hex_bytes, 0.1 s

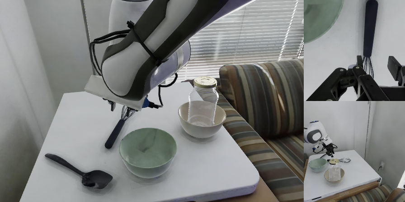R -100 345 529, -20 93 30, -94 -27 23, 46. Camera 447, -1 51 86, 100 2 0

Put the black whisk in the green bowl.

7FA80182580080080079B
